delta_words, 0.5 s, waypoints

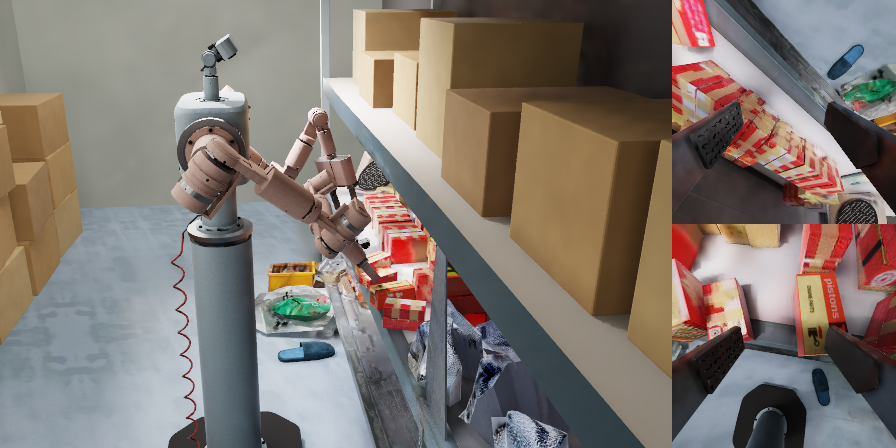R 102 803 1784, 58 79 18, 30 0 -95, 81. L 38 732 2200, 29 96 1, -73 21 65, 82. Camera 893, 0 34 94, 100 0 0

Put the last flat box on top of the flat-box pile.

R left 13 down 28 away 84 tipaway 1 ccw 16 tipright 2 open 1 L right 0 tipaway 0
